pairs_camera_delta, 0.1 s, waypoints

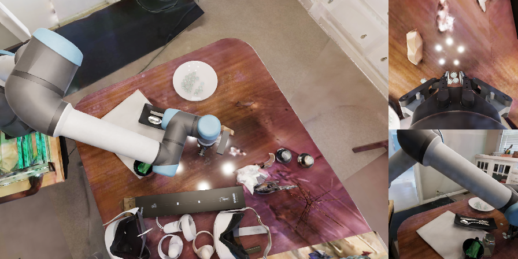R 48 68 936, 0 27 96, -34 91 -25, 30. Camera 948, 0 -27 -96

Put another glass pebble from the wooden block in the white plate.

position x=+1 y=+1 z=+8 rotation rx=+0.1 ry=-0.4 rz=-0.3 grip=+1
